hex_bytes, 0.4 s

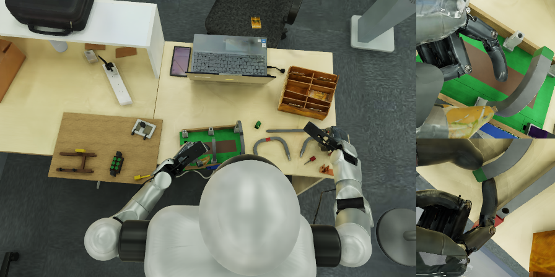R 479 1314 450, -28 95 11, 40 1 92, 12, tips 29 114 123, 18 133 131, 2 107 74, -19 110 78, -39 109 74. L -1 1191 352, 88 47 -9, 8 -34 -94, 31, tips 55 -111 115, 59 -149 129, 28 -105 67, 7 -114 72, -12 -119 68. Camera 1323, 0 94 33, 100 0 0

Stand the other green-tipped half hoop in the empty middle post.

ABC69260B7767B05D6FFF80080080080080080080080080080080080080080080087498378C7AF8D67A5AE1800800800800800800800800800800800800800800800
